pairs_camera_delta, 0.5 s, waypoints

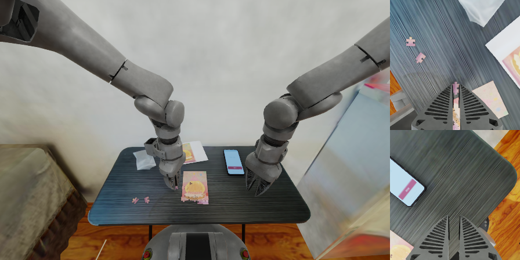R 216 220 579, -1 80 59, 65 46 -61, 23. L -82 218 623, -1 80 60, 44 -53 72, 13. Base. Camera 575, 1 -81 -59

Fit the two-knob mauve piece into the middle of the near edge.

R: position x=+0 y=+0 z=+0 rotation rx=+0.0 ry=+0.0 rz=+0.1 grip=+1 | L: position x=+35 y=+13 z=-21 rotation rx=-0.1 ry=-9.4 rz=-6.8 grip=-2 | base forward=+0 left=+0 turn_left=+0.0
